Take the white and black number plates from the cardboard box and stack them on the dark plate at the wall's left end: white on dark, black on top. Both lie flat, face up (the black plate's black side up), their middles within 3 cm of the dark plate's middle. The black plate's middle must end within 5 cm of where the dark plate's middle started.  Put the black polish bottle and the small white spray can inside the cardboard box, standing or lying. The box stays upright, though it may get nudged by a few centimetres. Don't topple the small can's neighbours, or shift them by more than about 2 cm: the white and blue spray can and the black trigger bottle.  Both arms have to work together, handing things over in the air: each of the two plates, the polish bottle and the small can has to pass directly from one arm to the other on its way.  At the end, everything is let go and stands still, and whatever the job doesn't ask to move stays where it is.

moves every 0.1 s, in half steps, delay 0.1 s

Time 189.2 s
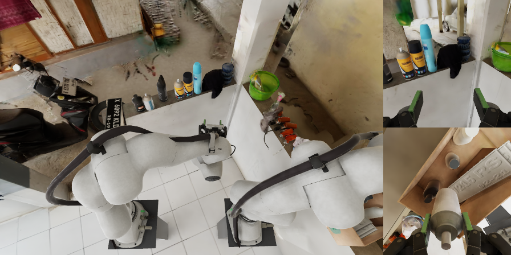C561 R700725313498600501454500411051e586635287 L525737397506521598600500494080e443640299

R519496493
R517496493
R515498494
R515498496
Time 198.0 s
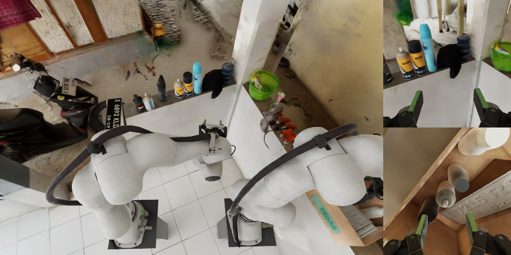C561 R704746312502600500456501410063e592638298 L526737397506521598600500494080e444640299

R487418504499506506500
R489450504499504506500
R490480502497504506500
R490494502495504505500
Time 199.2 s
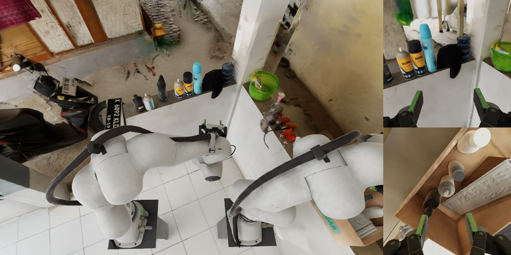C561 R703737312502600501455502411063e589636292 L525737397506521598600500494080e444640299

R496496501497504504500
R498496502
R498496500
R498496502
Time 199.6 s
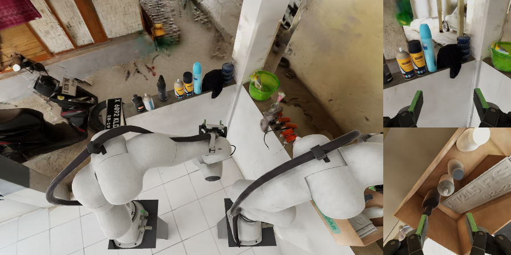C561 R703737312501600501455502411063e589636292 L525737397506521598600500494080e444640299

R498496502
R500496502
hold
hold
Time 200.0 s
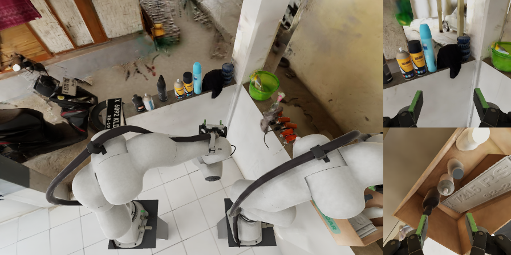C561 R703737312501600501454502411063e589636292 L525737397506521598600500494080e444640299

hold
hold
hold
hold
hold
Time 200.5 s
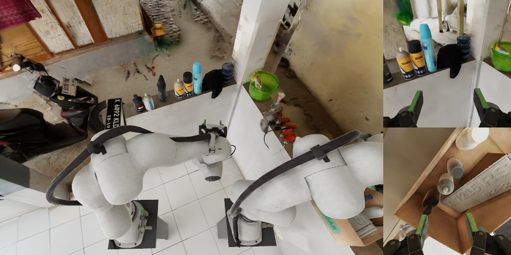C561 R702736312500600501454501411063e589636292 L525737397506521598600500494080e444640299

hold
hold
hold
hold
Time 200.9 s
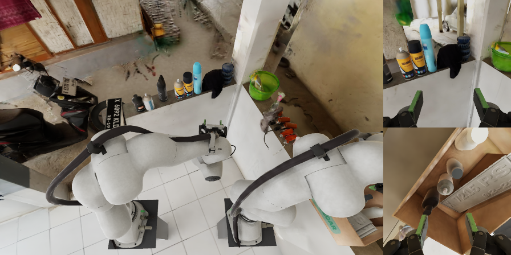C561 R703736312500600500454500411063e589636293 L525737397506521598600500494080e444640299

hold
hold
hold
hold
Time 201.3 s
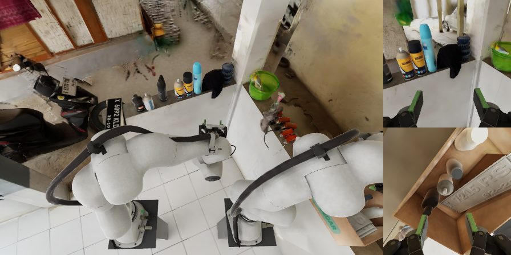C561 R703736312500600500454500411063e589636293 L525737397506521598600500494080e444640299

done
